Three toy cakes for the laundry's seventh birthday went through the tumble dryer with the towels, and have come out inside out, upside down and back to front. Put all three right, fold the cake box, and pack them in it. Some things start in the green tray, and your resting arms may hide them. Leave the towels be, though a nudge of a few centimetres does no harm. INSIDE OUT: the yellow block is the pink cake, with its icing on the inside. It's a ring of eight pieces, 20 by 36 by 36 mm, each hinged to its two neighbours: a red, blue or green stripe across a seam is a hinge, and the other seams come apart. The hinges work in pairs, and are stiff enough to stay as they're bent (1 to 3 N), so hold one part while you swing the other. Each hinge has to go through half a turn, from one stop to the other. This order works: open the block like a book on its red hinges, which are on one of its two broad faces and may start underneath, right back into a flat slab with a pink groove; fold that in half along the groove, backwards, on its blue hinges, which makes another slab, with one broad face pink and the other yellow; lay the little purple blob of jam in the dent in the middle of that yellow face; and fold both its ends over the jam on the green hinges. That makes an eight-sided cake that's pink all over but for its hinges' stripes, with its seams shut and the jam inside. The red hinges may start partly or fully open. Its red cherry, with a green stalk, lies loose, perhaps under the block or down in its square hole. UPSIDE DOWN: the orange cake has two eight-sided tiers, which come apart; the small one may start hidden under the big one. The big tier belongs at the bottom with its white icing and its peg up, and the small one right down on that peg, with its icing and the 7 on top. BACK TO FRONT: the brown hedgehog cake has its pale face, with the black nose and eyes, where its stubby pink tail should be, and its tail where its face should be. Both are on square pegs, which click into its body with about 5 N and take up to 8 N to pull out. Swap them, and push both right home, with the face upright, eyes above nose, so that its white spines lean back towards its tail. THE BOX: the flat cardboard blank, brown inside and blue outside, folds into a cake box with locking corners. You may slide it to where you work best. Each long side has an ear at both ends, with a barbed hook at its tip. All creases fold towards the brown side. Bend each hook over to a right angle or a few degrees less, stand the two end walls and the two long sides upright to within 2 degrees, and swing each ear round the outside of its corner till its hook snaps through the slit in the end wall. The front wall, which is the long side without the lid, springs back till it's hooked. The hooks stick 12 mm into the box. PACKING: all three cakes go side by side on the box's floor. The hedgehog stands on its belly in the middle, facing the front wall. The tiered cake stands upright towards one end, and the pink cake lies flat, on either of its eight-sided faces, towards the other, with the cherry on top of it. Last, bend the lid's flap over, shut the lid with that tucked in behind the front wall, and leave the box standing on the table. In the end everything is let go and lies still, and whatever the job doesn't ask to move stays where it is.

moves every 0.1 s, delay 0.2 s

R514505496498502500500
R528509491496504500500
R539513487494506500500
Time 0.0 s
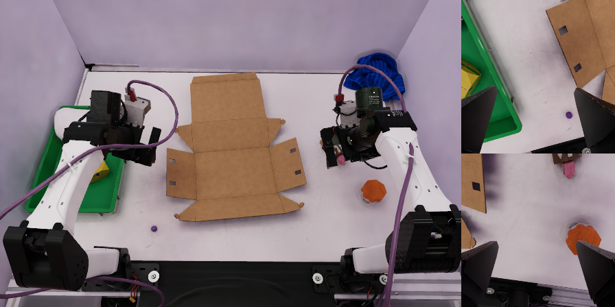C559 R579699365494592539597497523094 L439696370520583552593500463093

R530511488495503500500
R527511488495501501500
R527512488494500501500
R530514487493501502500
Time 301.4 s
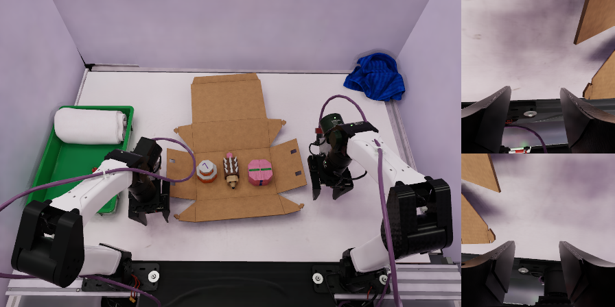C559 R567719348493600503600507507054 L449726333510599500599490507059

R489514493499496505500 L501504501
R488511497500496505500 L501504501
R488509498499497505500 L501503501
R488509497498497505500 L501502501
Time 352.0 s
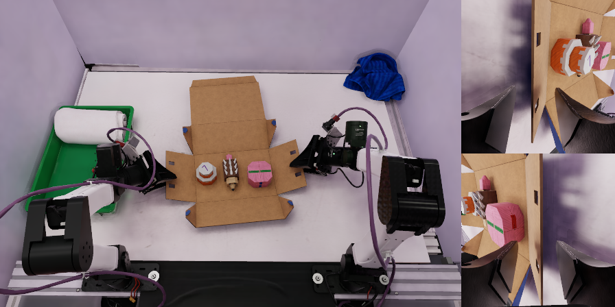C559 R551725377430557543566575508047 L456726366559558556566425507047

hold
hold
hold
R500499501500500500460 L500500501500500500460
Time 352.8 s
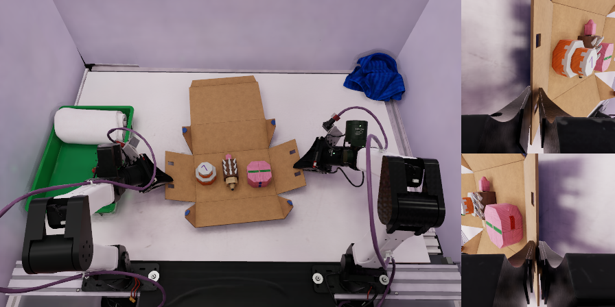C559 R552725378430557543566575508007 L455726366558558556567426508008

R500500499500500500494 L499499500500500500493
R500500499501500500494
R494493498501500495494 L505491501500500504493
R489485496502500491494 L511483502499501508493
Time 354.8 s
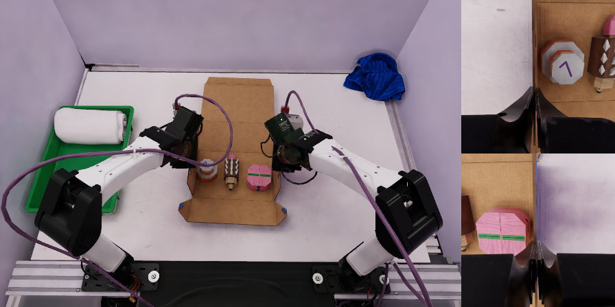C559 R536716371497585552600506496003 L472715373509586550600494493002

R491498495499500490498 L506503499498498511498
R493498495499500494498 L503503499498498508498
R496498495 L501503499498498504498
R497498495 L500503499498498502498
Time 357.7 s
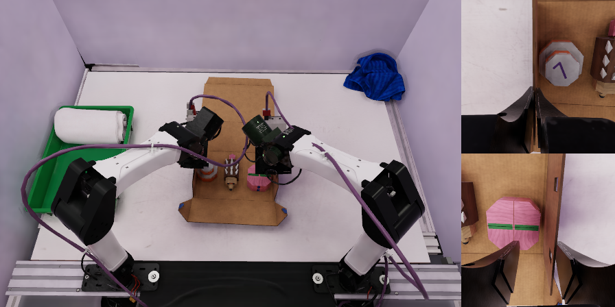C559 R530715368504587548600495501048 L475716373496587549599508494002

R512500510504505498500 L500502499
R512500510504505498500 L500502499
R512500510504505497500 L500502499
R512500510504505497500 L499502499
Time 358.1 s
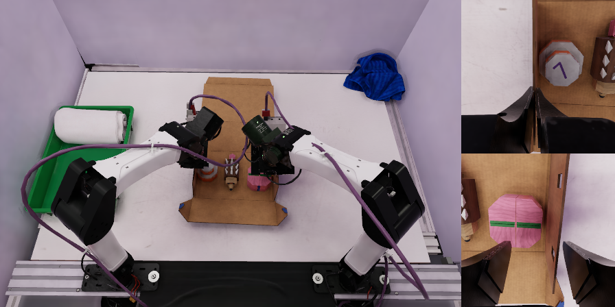C559 R530715367503588548600496501063 L475716373496587549600508494002

R512500510504505497500 L499502499
R511486511504505497500 L499502499
R510472512504505497500 L500502499
R509459513504505498500 L500502498
R509455513504505497500 L500502498
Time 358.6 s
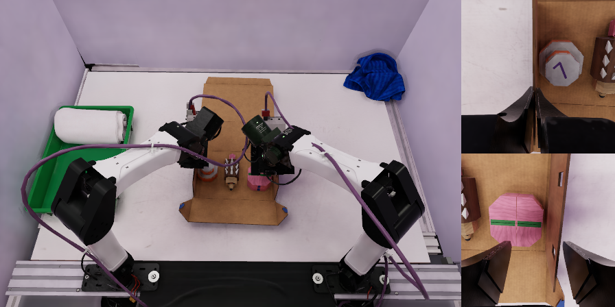C559 R529713367503588548600496501063 L475716373496587549600508494002

R517468516501504502500 L499502499
R523481522500503507500 L499502499
R528499528498501513500 L499502499
R528507534499500519500 L499503499
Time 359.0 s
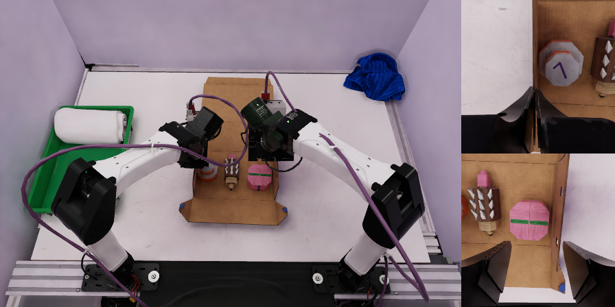C559 R527700371499586551600500501063 L475716373496587549600508494002

R522511537500497523500 L499502499
R516514538501495526500 L499502499
R511513540503494527500 L500502498
R510514541504493528500 L500502498
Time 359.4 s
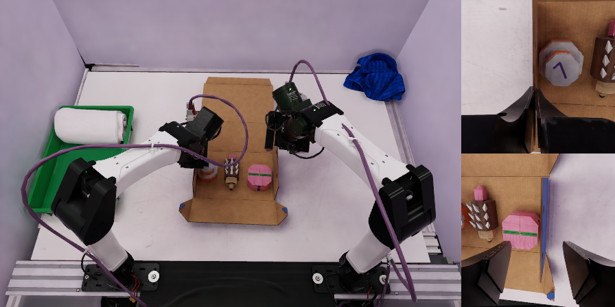C559 R536701379485587547599517499063 L475716373496587549600508494002

R510516541503493528500 L500503498
R510519541502493528500 L499502499
R511520540502493528500 L499502499
R512518538502493528500 L499502499
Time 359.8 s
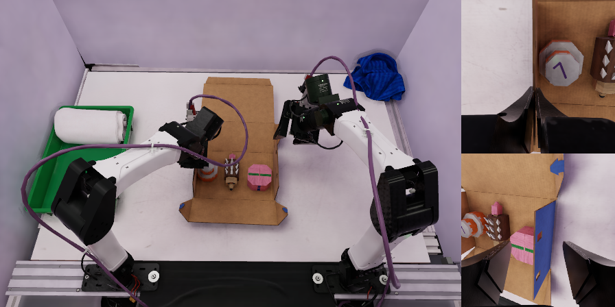C559 R541703389462580547591542502063 L475716373496587549600508494002

R513515538503493529500 L499502499
R514512539504493529500 L499502499
R514507542505494530500 L499502499
R515503543507494530500 L500502499
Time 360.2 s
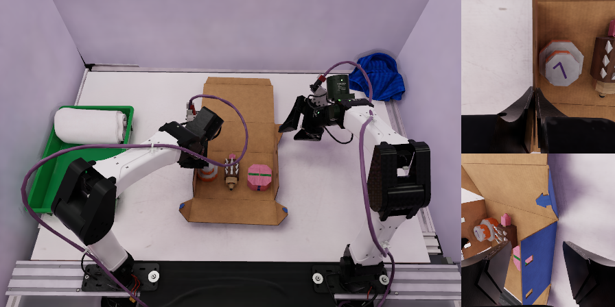C559 R545710398441569542577564502063 L475716373496587549600508494002

R514504545507495528500 L500502499
R512507546506496526500 L500502499
R510506540504497521500 L499502499
R506509540504498516500 L499502499
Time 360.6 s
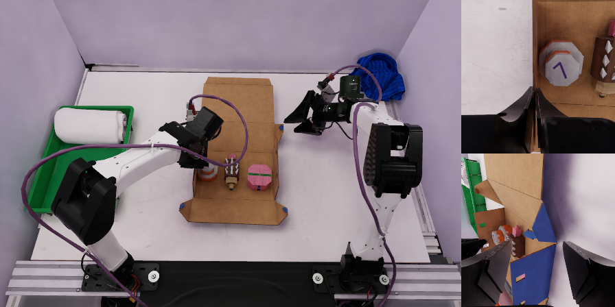C559 R549715410424550541557582506063 L475716373496587549600508495002

R504510539503499511500 L499502499
R503512541503500508500 L500502499
R505512531502501505500 L499503499
R506514525500501504500 L499503498
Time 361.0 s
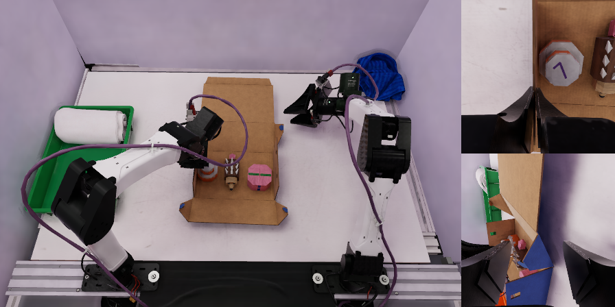C559 R549718423416538539545589510063 L475716373496587549600508495002

R504514520 L499502499
R503513521 L500502498
R503514516 L499502499
R503516512498501502500 L499503499
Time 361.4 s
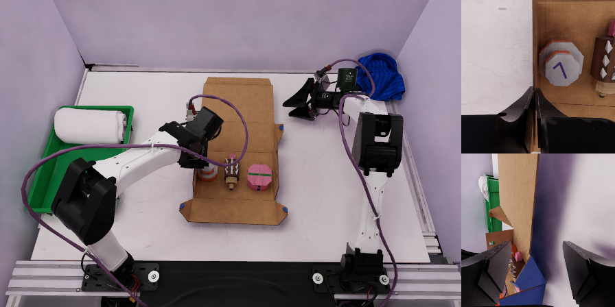C559 R549720431416535541543589512063 L475716373496587549600508495002

R504514509497501502500 L499502499
R505513509497501501500 L500502498
R505513509498501501500 L500502498
R505513508498501501500 L499502499
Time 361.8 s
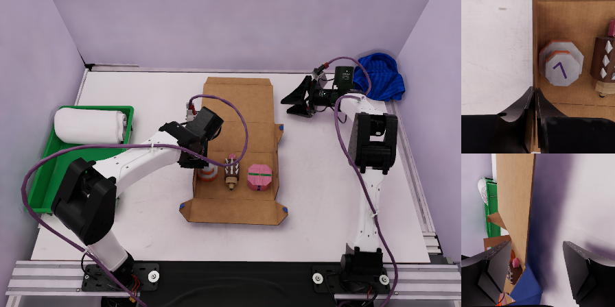C559 R548722435415535540543589513063 L475716373496587549600508495002

R505515507497502501500 L499502499
R506515505497502501500 L499503499
R507513503497502501500 L499503499
R507512502497502501500 L499502499
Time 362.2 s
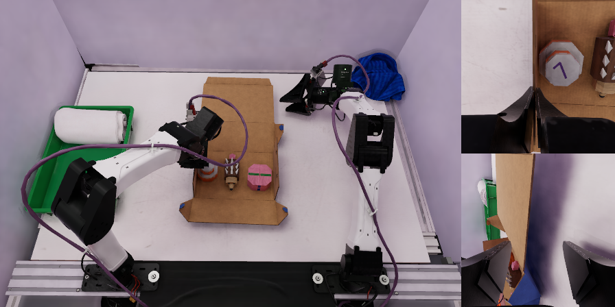C559 R547723438415535540543589513063 L475716373496587549600508495002

R508511502498502501500 L499502499
R508510502 L500502498
R507510502 L499502498
R508510502 L499502499
R508511502 L499502499
R507510502 L499502499
R508510502 L500502498
R508511502 L499502499
R508510502 L499503499
R507510502 L499502499
R508511502498502501460 L499502499
R508511502498502501460 L500502498
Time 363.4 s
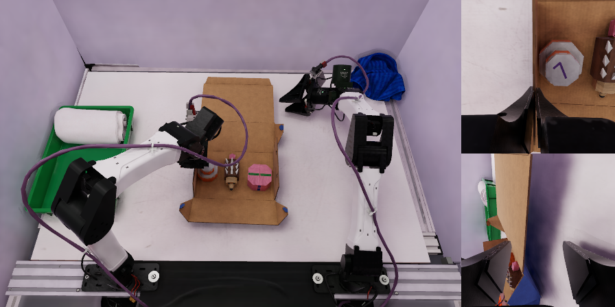C559 R547724438415535540543590512063 L475716373496587549600508495002

R507510502498502501460 L499502499
R507511502498502501474 L500502499
R508511502498502501479 L499502499
R508511502499501501493 L499502498
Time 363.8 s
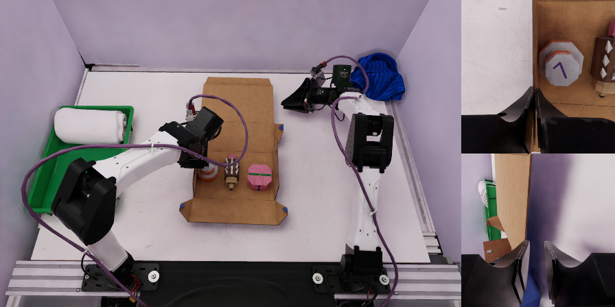C559 R547724438415535540542590512007 L475716373496587549600508495002

R508511502 L499502499
R508511502 L499502499
R508511502 L499502499
R508510501 L499502499
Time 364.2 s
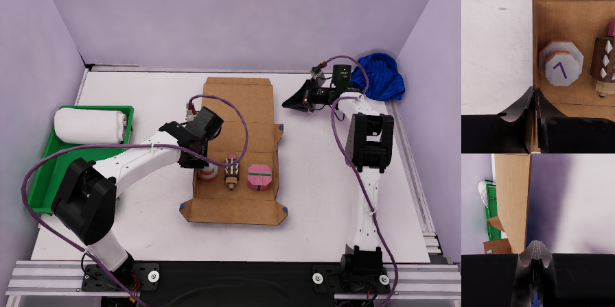C559 R547724438415535540542590512000 L475716373496587549600508495002

R507509501 L499503499
R501514504496502502500 L500502498
R495520506492502503500 L500502498
R485520506493502504500 L500502498
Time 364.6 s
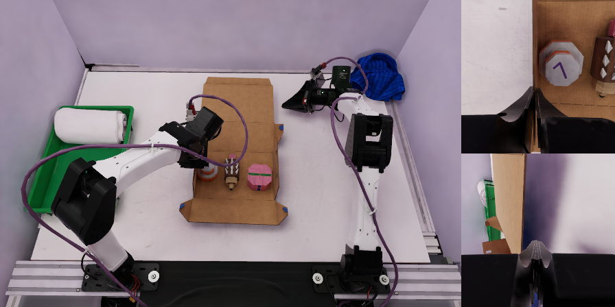C559 R547725438415535540542590511000 L475716373496587549600508495002

R476517504494502503500 L499503499
R473510501496502502500 L499502499
R476505503 L499502499
R483507504499503500500 L499503499
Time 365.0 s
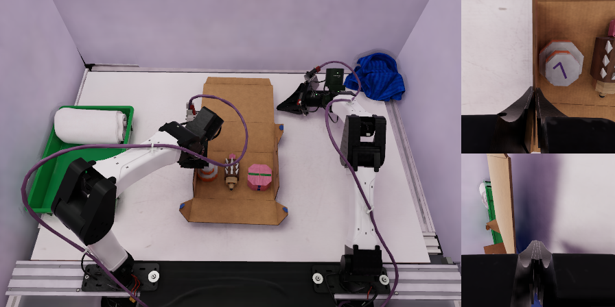C559 R540728439414534537539592506000 L475716373496587549600508495002

R495508506499505499500 L499502499
R500508507500505499500 L499502499
R499508505500504499500 L499502499
R496508504500504499500 L499503499
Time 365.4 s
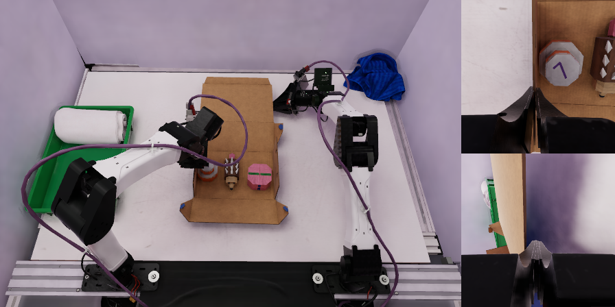C559 R534728439413534536539592505000 L475716373496587549600507495002

R493508503500503499500 L500502498
R492508502 L500502498
R491506502 L500502499
R492506502 L499502499500503501498
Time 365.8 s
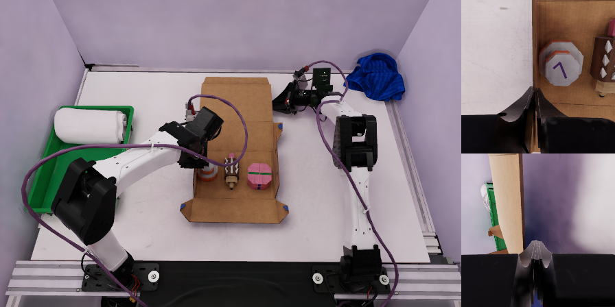C559 R533728440414535538539592505000 L475716373495587549600507496002

R494506501 L499502499500503501498
R495506500 L499502499500504501498
R496506500 L499502499500504501498
R497506500 L499502499500504501498
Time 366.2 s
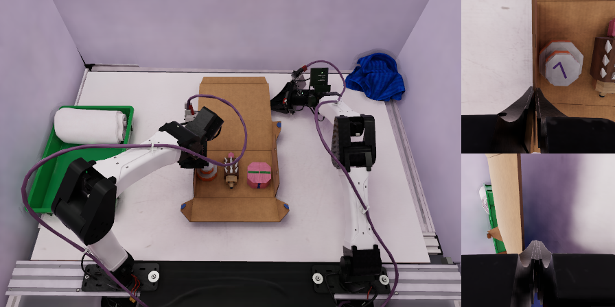C559 R532729440415536539540591504000 L475716373495587550600507498002

R497505500 L500502499500504501498
R497505500 L500502499500504501498
R497505500 L499502499500504501498
R497506500 L499502499500504501498
R497506500 L499502499500504501498
R497505499 L499502499500504501498
R498506499 L500502499500505501498
R498506499 L500502499500505501498
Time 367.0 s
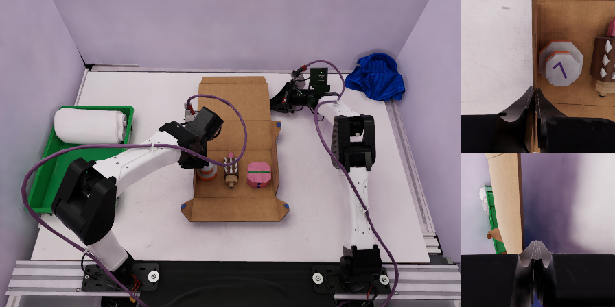C559 R531729440415536539540591505000 L475716373494587550600507498002

R498505499 L500502499500504501498
R498505499 L500502499500504501498
R498505499 L500502499500504501498
R498505499 L499502499500505501498
R498505499 L499502499500505501498
R499505499 L500502499500504501498
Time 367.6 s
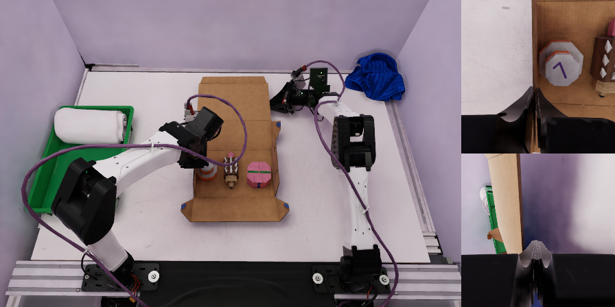C559 R531729440415535539540591504000 L475716373494587550600507498002

R499504499 L500502499500504501498
R501503500 L500502499500504501498
R501502500 L500502499500504501498
R502502500 L500502499500504501498
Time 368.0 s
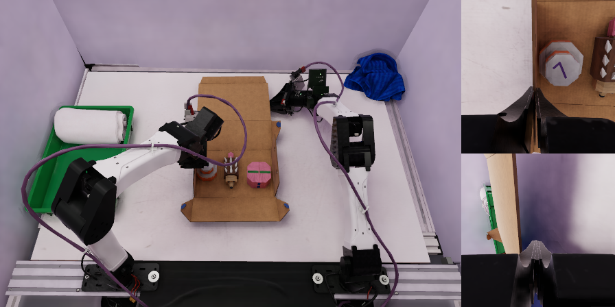C559 R530729440415535539540592504000 L475716373494587550600507498002

R502502500 L500502499500504501498
R502502500 L500502499500504501498
R502502500 L499502499500504501498
R502502500 L500502499500504501498
R502502500 L500502499500504501498
R502502500 L500502499500504501498
R502501500 L500502499500504501498
R502501500 L500502499500504501498
R502501500 L500502499500504501498
L500502499500504501498
L500502499500504501498
L499502499500504501498
L499502499500504501498
L500502499500504501498
L500502499499504501498
L500502499499504501498
L500502499500504501498
L500502499500504501498
L500502499499504501498
R503502499 L499502499499504501498
R506504498 L499502499499504501498
R508505497499501499500 L500502499500504501498
R507503498 L500502498499503501498
R505499500 L499502498499503501498
